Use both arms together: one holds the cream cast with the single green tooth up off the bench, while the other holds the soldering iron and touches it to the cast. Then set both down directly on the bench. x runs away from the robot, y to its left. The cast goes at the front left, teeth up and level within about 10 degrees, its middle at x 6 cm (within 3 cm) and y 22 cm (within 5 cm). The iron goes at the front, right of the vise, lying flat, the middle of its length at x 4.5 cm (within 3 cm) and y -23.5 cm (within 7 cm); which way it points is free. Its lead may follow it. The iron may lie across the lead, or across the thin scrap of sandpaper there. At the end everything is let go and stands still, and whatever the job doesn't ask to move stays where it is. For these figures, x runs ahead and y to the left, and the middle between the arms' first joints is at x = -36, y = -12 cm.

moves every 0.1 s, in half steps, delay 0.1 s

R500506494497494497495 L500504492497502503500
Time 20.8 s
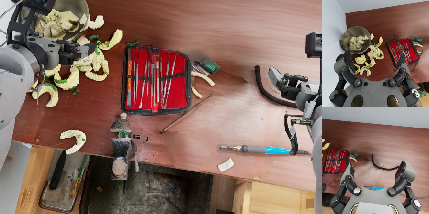C572 R566647319502554584600500498121e573665208 L447651339525562575595501468121e404661237

R501512487492488494495 L499510482495506504500
R508520475487480489488 L498516469491512507493e458486497
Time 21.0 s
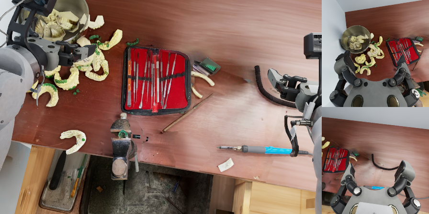C572 R565648318500556583600498501118e574664207 L447651338525563574594501467121e403661237

R510524470483472484491e566468475 L493522460486512510493e443478497
R516526467483472482486e577458472 L490524457487512514490
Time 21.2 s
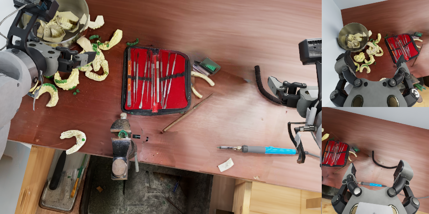C572 R564650316494560580599495511111e578663206 L447653334527566570593501463117e399660236

R520528467482472480490 L494522458487514512494
R516528467483472482486 L494524456487516512491e443470497
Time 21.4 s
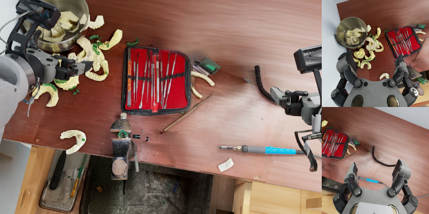C572 R565653312490565575597490522103e584659204 L446655330527571565591504458111e394658236

R514528467483472482490e557454480 L493522458487514512494e429458499
R512528468483472482486e561446481 L491522459487514512492
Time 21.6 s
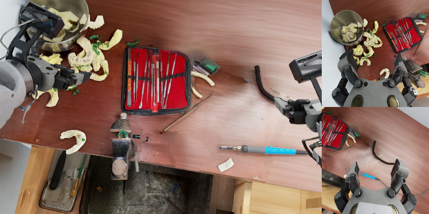C572 R566656309485570569593486534094e589656202 L446658325528575560588504453106e389655235

R520528467482472480490 L493522458487514512495
R516526468483472482486 L494524458487514512492e448456500
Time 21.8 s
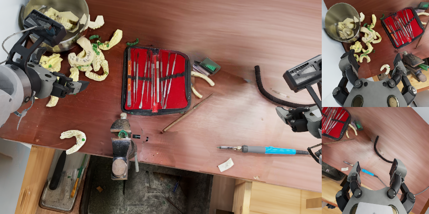C572 R566659305483576563588483544086e594651200 L445660321528579555586505448102e383651235

R513526471483472482490e536454496 L493522460487514512494
R509526474483472482486e537448498 L492522463489514513491
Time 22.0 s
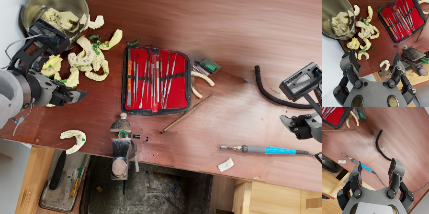C572 R567661302481580556581481555078e597648200 L445663317528583549583506444098e379647235

R516526475482472480490 L494522462487514512494e466458503
R512526476483470482486 L494524464487516512492e469454507
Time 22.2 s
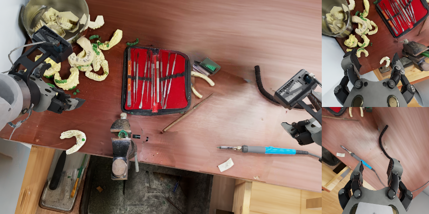C572 R567664299480585549574480565069e600643200 L444665313527586544579506440093e376644235

R508526477483470484491e521454509 L492522471489514511494
R509530474481472483491e524446506 L493526467487514512493
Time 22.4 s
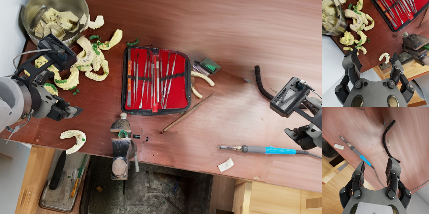C572 R568667297480589541564480574061e601640201 L444667309525589539576507435088e373640236

R517534472482472480495 L494530462485514513500e481464505
R514536475483472482494 L491536461487514512500
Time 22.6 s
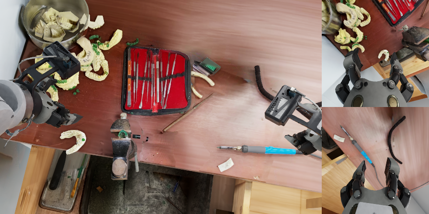C572 R568671294482593533555482582056e603636202 L443670305524591533572506431084e371637236

R510538476483472484500 L492540463487514512500
R509538481483470482494 L496542462486514510500
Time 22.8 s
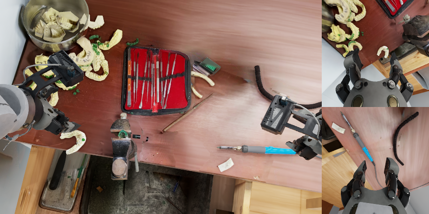C572 R569675291484595525545484588053e604632203 L442674302521594527568506427083e370635236

R510536483483470482495e503456526 L495542468486514510500e494478508
R506520492489484489500 L495526483491508507500e493472510
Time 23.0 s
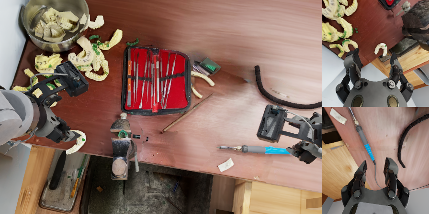C572 R569679289487598517533488593049e605629205 L442678298520596522564504423083e369633237

R505516495491486490495 L494522487494508508494
R502520491489482491500 L496522487492508508494
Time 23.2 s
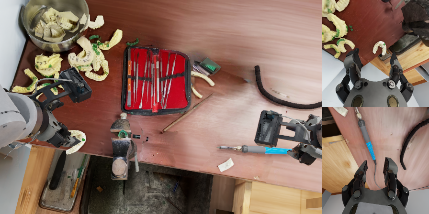C572 R570681288491599513528490596047e605626207 L442681296518597518562504421082e369631237

R501524489489482491500 L498526484490508507500
R503510497494490493500 L500514492495504504500e495474512
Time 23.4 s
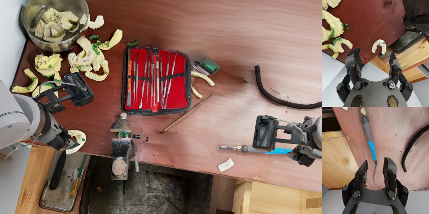C572 R570684287493599508521493598044e604625208 L441683295516598515559503419078e369631238

R501508498495492495500 L500512492497504503500e493466510
R501510498495490495500e499476513 L494512493497504505500
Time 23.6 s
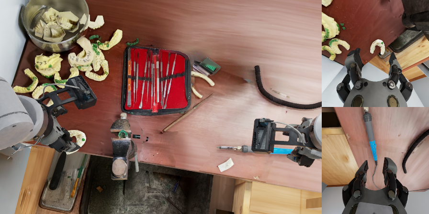C572 R571685286495600506518495598043e604623210 L442685293515598513558502419078e369629239

R501512496494490493500e499474513 L498514492495506504500
R503510497496490493500 L498512492495504504500
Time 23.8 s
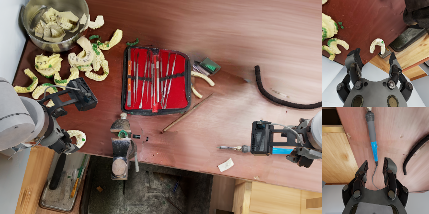C572 R571686286496600503514497599043e604621211 L441686293514598511557502418078e369628240

R501510498496490495500 L500512492495504504500e499476511
R499512496495490495500 L500512492497504503500e497470513
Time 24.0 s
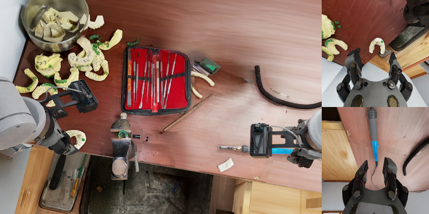C572 R571687285498600502511498599043e604620212 L441687292513599509555500417078e369627240

R499508498495494497500e497474511 L493508498
Re500474508 L498504499
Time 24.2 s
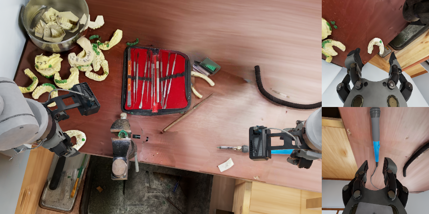C572 R571688285499600500507500600043e603620213 L441688291512599508554500416078e369625241

R507496502
hold
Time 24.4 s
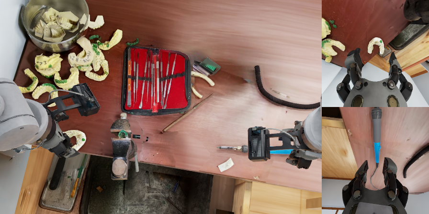C572 R571689285500600499507501600043e603617213 L441689291512599508554500416078e369624241

hold
hold
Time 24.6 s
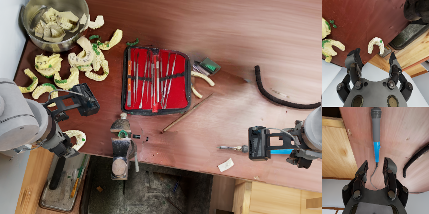C572 R571688285500600499507501600043e603617213 L441689291512599508554500416078e369624241

R499510502502498499500 L502510501
R496520507502494499500 L505520503498498501500
R495528504e496478514 L504528499
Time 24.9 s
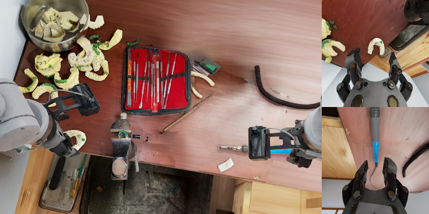C572 R571690285500600500506500600043e603617214 L441690291512599508554501416078e369625242

R502528501 L502530499e502490506
R502522501 L499528498e500484506
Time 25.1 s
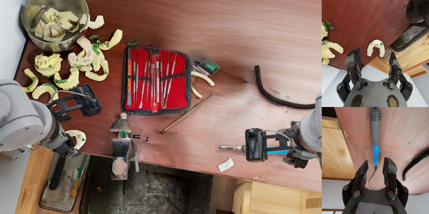C572 R570692286500600500504500600043e603615215 L442692291512599508555500416078e369625242

R499520498 L496520501
R498512499498500501460e496490507 L498510501500498500460
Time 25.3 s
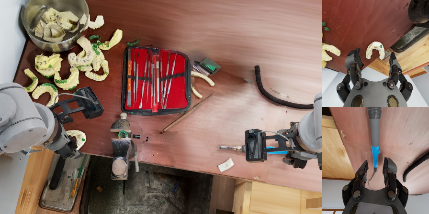C572 R571694286500600500504500600043e603615215 L442695291512599507555500416078e369624243

R498506499498500501460e498486507 L498504501500498500460
R501500502499500498469 L500502500500500500460
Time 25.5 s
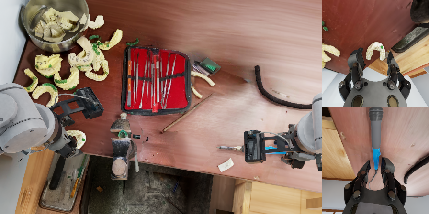C572 R570696285499600500504500600022e602615215 L442696291512599508555500417060e369624243

R501500502499500498488 L498500501500500500460
R500500500500500500488 L498500501500500500460
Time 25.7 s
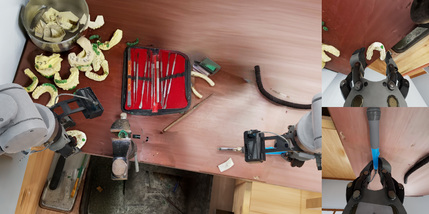C572 R570696286500600500504500600013e602614216 L442696291512599508555500417055e369624243

R500500500500500500488 L499502498500500500460
R500480500 L495482504
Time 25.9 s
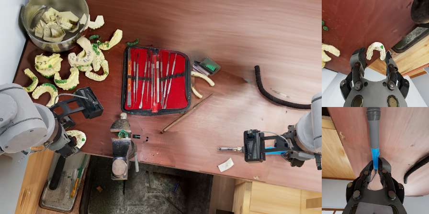C572 R570696286500600500504500600013e602614216 L442696291512599508555500417055e369624243

R500458500 L488462510
R477434513502504499490 L503442541499494498490
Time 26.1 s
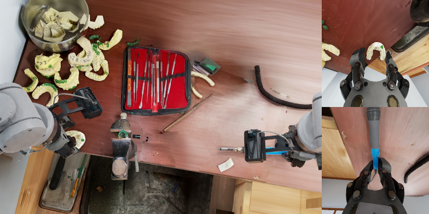C572 R570693285500600499505501600013e602613216 L441694291512599507555499417055e369623243

R455424519502510499490 L521436561498486494490e526474541
R435444527502510499490e470440542 L537448566498482492490e536474548
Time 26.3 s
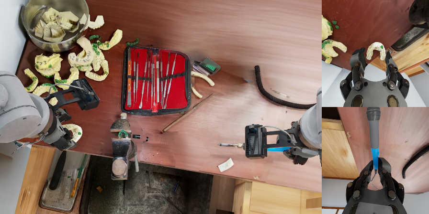C572 R568687286500600499508501600013e602609217 L442688295512599506558498419055e370621245

R431470530502510499490e462446548 L536466563496482495490
R437482526501510496490 L538476554496484493490
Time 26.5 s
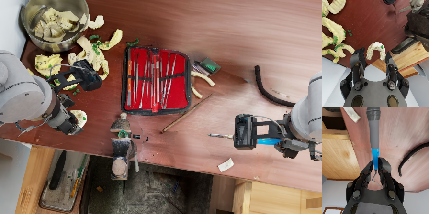C572 R561682289499600499513501599013e599604221 L445683302515599506563496423055e374619249

R435482527501512498490 L541478551496484493490
R430486526500512500490 L545476550494482493490e544478539
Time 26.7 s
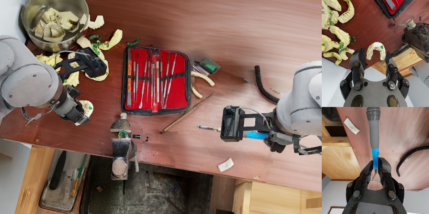C572 R555681291500600500518500598013e595601225 L449682307516598506568493427055e378619253

R432486525500512500490e450470543 L548476547493482491490e542472538
R430486526500512500490e445464542 L550480538496482493490
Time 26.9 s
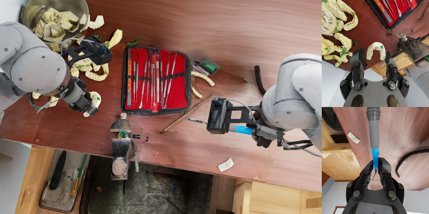C572 R548680293499600499523501597013e591600229 L454679312519598504572489431055e382617257

R435484527501510498490 L559484527496482495490
R439486526501510498490 L561488518496486495490
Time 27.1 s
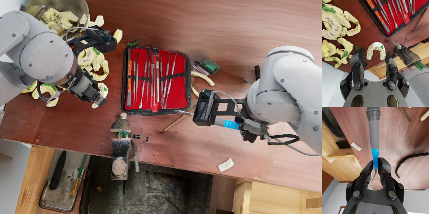C572 R542678296499600499528501596013e586597233 L459678315521598504576486437055e387616260

R459490516499506498490 L539490512498492494490e526478518
R464492512500504500490 L530494504499494496490e516474512
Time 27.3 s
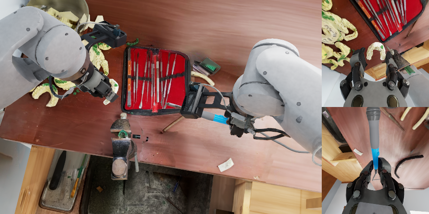C572 R536677298500600500531500595013e582596236 L465677316523597504579484440055e391615262

R468494511500506500490e465474516 L526498503498492499490
R465494510500506500490e463470515 L533498499497494497490
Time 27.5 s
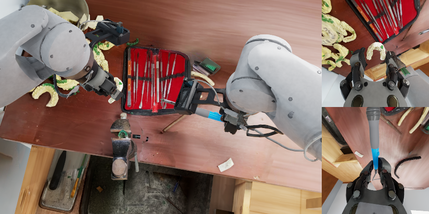C572 R533676299499600499533501594013e579595238 L467676317524597504580483443055e392613263

R479492512 L527498501499494498490
R480494510502502499490 L523498500499496498490e512484507
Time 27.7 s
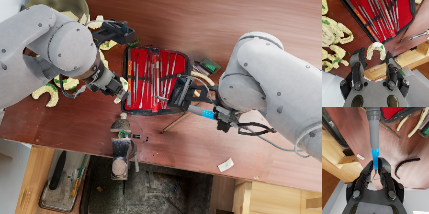C572 R530676300500600499535501594013e576592239 L470676317524597504581482445055e394613264

R483498507500504500490 L519496501499496498490e510480507
R483498505e477482506 L513498501
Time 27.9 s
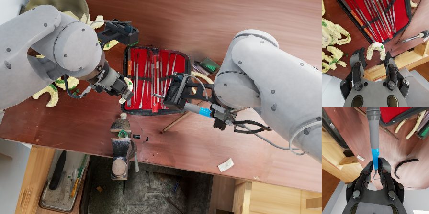C572 R529675301500600500536500593013e574591240 L472676317525597504582481446055e395612265

R483498505e475478507 L515498500499498498490
R487494506501502498490 L516500500498496499490
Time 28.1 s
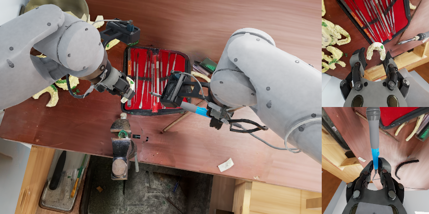C572 R527676301499600499537501593013e572590240 L474676317525597504583481447055e396611265

R487494506 L515500500
R490498503 L510498499e505486503
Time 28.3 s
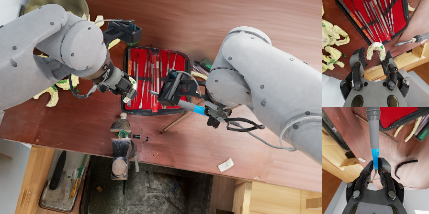C572 R526675302500600500538500593013e570589241 L475676317525597504583480448055e397611266

R496498501 Le501486502
hold
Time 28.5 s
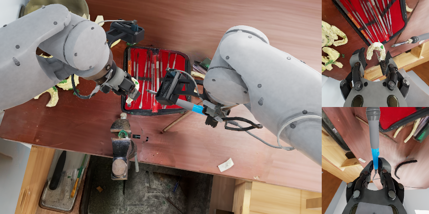C572 R525675302500600500538500593013e570589241 L476676317526597504583480449055e397610266

hold
hold
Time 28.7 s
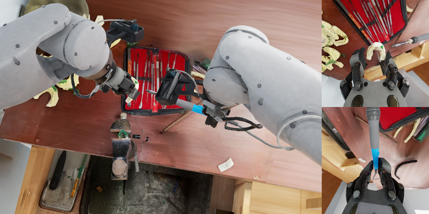C572 R525675302500600500538500593013e570589241 L476676317525597504583480449055e397609266

R494500502
R489502505
R487502506
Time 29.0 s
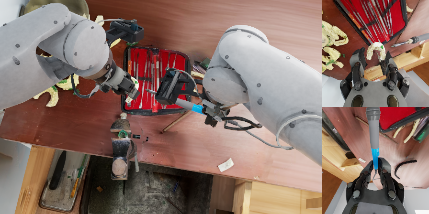C572 R525675302500600500538500593013e569589241 L476676317526597504583480449055e397609266

R487502504
R487502504e480488503
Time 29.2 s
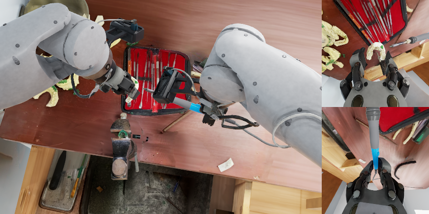C572 R524675303500600500538500593013e568589242 L476676317526597504583480449055e397609266

R488502503e478486504
R493500504
